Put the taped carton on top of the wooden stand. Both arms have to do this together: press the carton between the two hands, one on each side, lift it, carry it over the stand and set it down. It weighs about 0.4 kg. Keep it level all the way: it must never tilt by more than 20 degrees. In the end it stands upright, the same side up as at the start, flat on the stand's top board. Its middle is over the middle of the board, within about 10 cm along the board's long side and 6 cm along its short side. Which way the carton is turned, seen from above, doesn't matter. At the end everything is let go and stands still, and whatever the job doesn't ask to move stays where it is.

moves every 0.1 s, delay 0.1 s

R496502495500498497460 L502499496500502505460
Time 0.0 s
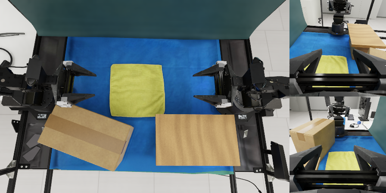C577 R545624288400500499499502600067 L460627290600509502502495400067

R492504491499496494460 L503498492501503511460
R484505487499495491460 L503492486502504516460
R479504485499494489465 L502489480502505518466
R474506483499494487477 L496490475504504520478
R471506481499494486494 L491491473507502520495
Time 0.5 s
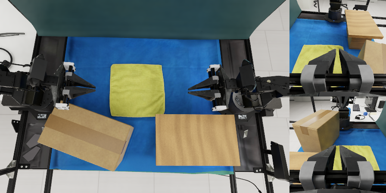C577 R539629283401515492493505600000 L460629285594534497500493400000

R469508479499495485500 L483490471509500519500
R468508477499496485500 L478491471509498518500
R478503484499498491500 L484492480507498511500
R480502484500499493500 L481493484506498509500
R478503482501500493500 L475495485505496509500
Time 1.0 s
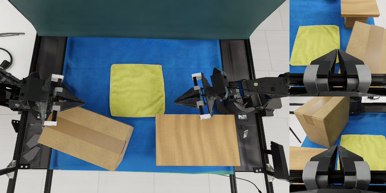C577 R529634275407535486489511599000 L451629274582557503503501400000

R477503481502500493500 L473495481504497509500
R477504480504500494500 L470496481504498508500
R476503480505500495500 L468497485504497507500
R476503479504501495500 L464498485504498507500
R476504479503502496500 L462499486503500506500
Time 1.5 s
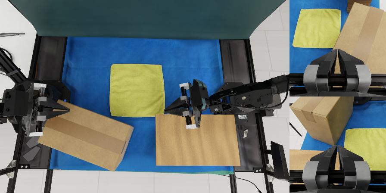C577 R519640266413548488493511599000 L436630266572569509506506400000

R476504478503503496500 L461500489502500505500
R476504478503503497500 L461502490501500506500
R483499485 L474500492501501504500
R483500484502502500500 L475503494501501503500
R480501482502504500500 L470507494500501503500
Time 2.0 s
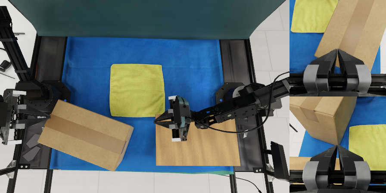C577 R512645258416554493498509600000 L423632263567574509506507400000

R478504479502505499500 L465509493500503504500
R478503477502505500500 L466516493501504504500
R477504477502506500500 L469522495501503503500
R480502480502505501500 L475521497501503502500
R482500482502504502500 L482524496501503501500
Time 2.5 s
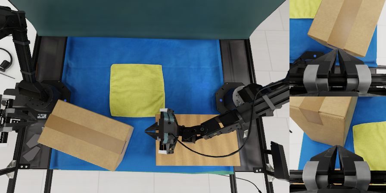C577 R503653248419558503508506600000 L407639259561579503502502400000

R484498485502504503500 L488526496
R486496486501504503500 L492526496501502500500
R488493488501503503500 L494520497
R490491491500502503500 L498517498
R492490494500502503500 L500515498501502498500
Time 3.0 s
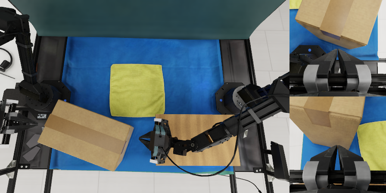C577 R498657243419559508513504599000 L403649257559581501500501400000

R493490495500501503500 L501513499
R494488496500501503500 L501510499
R495488496500501503500 L502509499
R495487496500501503500 L502509499501501498500
R495487496500501503500 L502508499
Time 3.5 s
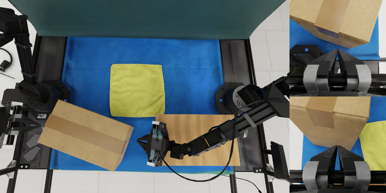C577 R496658241420559510515503599000 L403654256559581499498500400000

R495488496500501503500 L502507499
R496487498499501503500 L502504500
R497485498499500504500 L503502501
R497485499499500504500 L503500501
R497485500499500503500 L503500501
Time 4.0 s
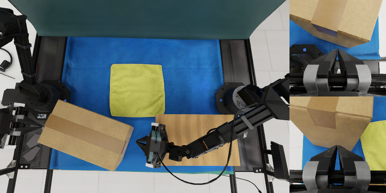C577 R495659240420558511516503599000 L403655255559581499498500400000

R498486499 L503500501
R498486499500499503500 L503500501
R499487499 L502500501
R499488500
R499490500
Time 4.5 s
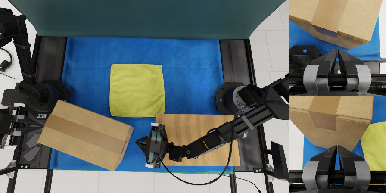C577 R495657240419557511515504599000 L404655256560580500498501400000

R500494500
R500497500
hold
hold
hold
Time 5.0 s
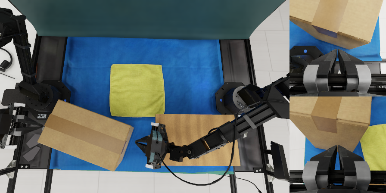C577 R495655240418557510515504599000 L404655256560580500498501400000

hold
R489500504 L507504498
R478500507500499500500 L514508496500498501500
R474507508 L519507496
R475515511 L520506498
R480515514 L516503498
R483512517 L514501499
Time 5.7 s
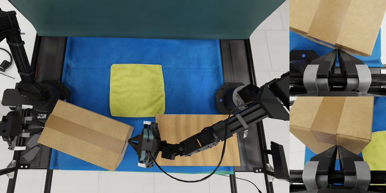C577 R487654241417555509513504599000 L410658255560580502500502400000

R487507518 L511499500
R487504519 L510498501
R488496520 L509492502
R489488520500503499500 L509487502499498497500
R489475521499504500500 L509476502499498497500
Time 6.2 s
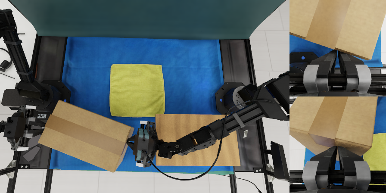C577 R486654240419558506509503600000 L411658255558581501498503400000

R489462523499505501500 L508465499498498497500
R490446525498506503500 L508451496497498498500
R491437526498505503500 L508441494496498497500
R492433527498505503500 L509435493496497497500
R493433529498505503500 L509434492496497497500
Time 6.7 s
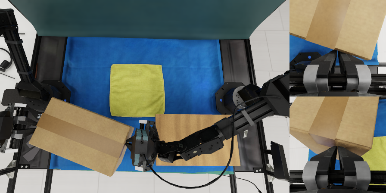C577 R486637241419559506509502600000 L411642254558582502497505400000

R496435529498506503500 L513435492496497497500
R498436528498505503500 L515435492496497496500
R504440526499504503500 L522436494496497495500
R508442525499504502500 L526437495496497495500
R512457522499504502500 L530451497496496495500
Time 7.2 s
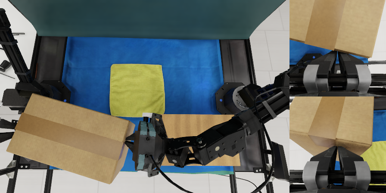C577 R490612244419558506509503600000 L415618250558582501496505400000

R514473517499504502500 L531465500496495494500
R512486512500503502500 L529475501496496494500
R510493508 L525479501496496494500
R507499507 L522481502496497495500
R504502507 L519482501496497495500
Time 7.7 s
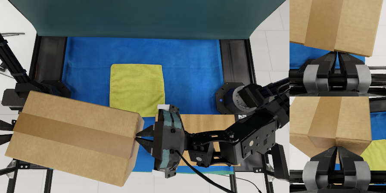C577 R497603246418557506511505599000 L422611250559580502498505400000

R502503507 L516484502496497495500
R498508506 L511487501496498496500
R497511505 L508489501496498496500
R496513505 L506490501496498496500
R496513503 L505491501497499496500
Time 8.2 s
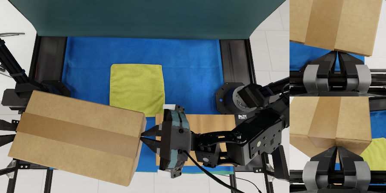C577 R500604247418557507512504599000 L424610250560580503499504400000

R495509504 L505491501497499496500
R495507504 L505491501497499497500
R495506504 L505492501497499497500
R495505504 L505492502497499497500
R495505504 L505492502497499497500
R495504505 L505493501497499498500
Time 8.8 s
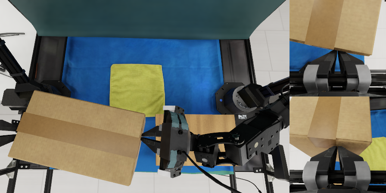C577 R500605246418557507512504599000 L424610250561579502499504400000

R495504505 L505493501498499498500
R495503505 L504493501498499498500
R494504505 L504493502498498498500
R494503505 L504494502498498498500
R495503506 L504493502497499498500
R494504505 L504493502498499498500
R494504505 L504494502498499498500
R494504505 L504494501498499498500
R494504505 L504494502498499498500
R494504505 L504494502498499498500
R495503505 L504494502498499498500
R505503507500500501500 L519494502498499497500
R515504509 L534494502498499496500
R513503508 L532495503498498496500
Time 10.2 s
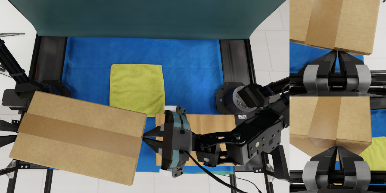C577 R504605246418557506510505599000 L428609249562579500497503400000

R517503507501500500500 L536495504498497496500
R523506508 L542495502499497495500
R530507507502501500500 L549495503499497494500
R533507507 L551493503499496494500
R533508507503500500500 L551492502498497494500
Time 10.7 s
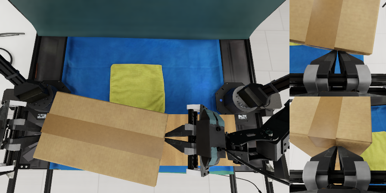C577 R518604246418557503508507599000 L443610249564577501498503400000

R532508506503500500500 L550490502498497493500
R532508506503501500500 L550490502497498493500
R532509505503501499500 L550489502497498493500
R532510505504501499500 L550489502497498493500
R532510505504501499500 L550488502497498493500
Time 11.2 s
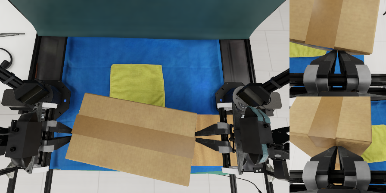C577 R537604247418557500505508600000 L462611249567574502499504400000

R532510503504501500500 L550487503497499492500
R532509503504501500500 L549486504497499492500
R532508503505501500500 L549485504497498492500
R532508502505501500500 L549485504497498492500
R532508502505501500500 L549484505497499492500
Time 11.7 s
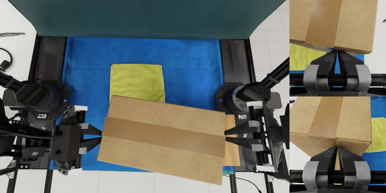C577 R553604247418557498503509600000 L478612248570571503500504400000

R533508501506501501500 L549483506497499492500
R533507500506501501500 L550481507497498492500
R533506500506501502500 L549480508497498491500
R533506499505502502500 L549480509497498491500
R533505499505502503500 L549479510496498490500
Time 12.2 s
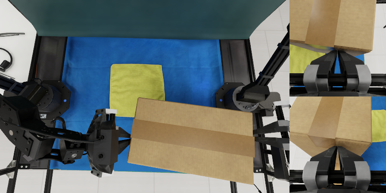C577 R573605248419559495500509600000 L498614246573569503500505400000

R533505498506502503500 L549479511496498490500
R534506498506502504500 L549480512496498490500
R534509498505502504500 L549482514497498490500
R525508498505503505500 L540481515497498491500
R517513498505503505500 L533486516497498491500
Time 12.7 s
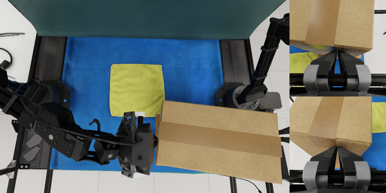C577 R590607247420560493497508600000 L516617245575566503499505400000

R513519498505504505500 L528491517496497491500
R506520499504504505500 L521491518496497492500
R500518500504504505500 L515494520497497494500
R495515501504504505500 L511498522498496496500
R494514501504505505500 L509500523498496496500
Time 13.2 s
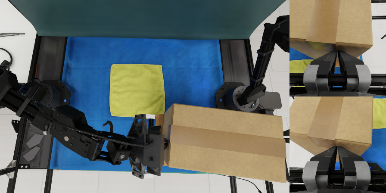C577 R595614246420559492496507600000 L520618243579562500498503400000

R493513502504505505500 L508504523499496497500
R492513502504505505500 L508507523499496499500
R497511501504506504500 L501504510499496499500
R502509501505506504500 L495503497499495500500
R509506501506505504500 L488501498499496501500
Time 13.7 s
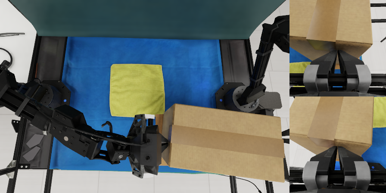C577 R596615246419559492497510599000 L521618244581558502500502400000

R515503501507504504500 L481498498
R523497501506502503540 L475489497498500501540
R527491499505500502540 L469475495497501499540
R527484498504500502540 L467462493496501497540
R526480498504501502538 L468459493496502497537
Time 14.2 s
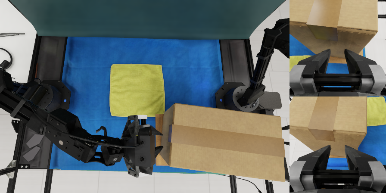C577 R603612248418558496500507600042 L514619244579561506503505400043

R518487498504501503524 L477467494496502498524
R510496498504501503511 L485476496496501498511
R505502497504501503500 L490481496496501498500
R505502497503501502500 L491480496496502497500
R505502497503500502500 L492480496496502497500
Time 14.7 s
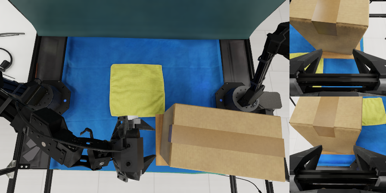C577 R606608248418558496500507600066 L510616244579562506504506400066

R504503497503500503500 L492480496496502497500
R503503498503500502500 L493484496497502497500
R502502499 L496490496
L498494497
L500498499
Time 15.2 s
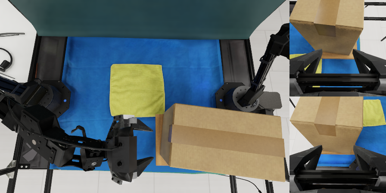C577 R607609247417556498500504600066 L508611243580560503502502400066

hold
hold
hold
hold
hold
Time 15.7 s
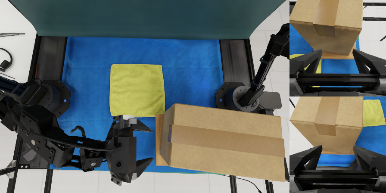C577 R607609247417556498500504600066 L508611242580559503502502400066

hold
hold
hold
hold
hold
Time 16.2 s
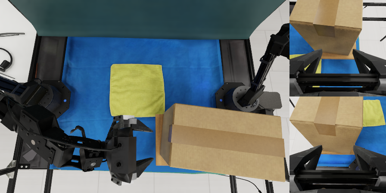C577 R607609247417556498500504600066 L508611242580559502502502400066

hold
hold
hold
hold
hold
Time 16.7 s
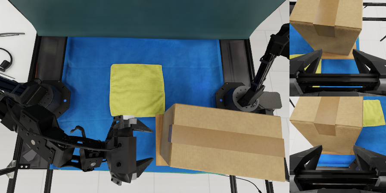C577 R607609247417556498500504600066 L508611242580559502502502400066

done
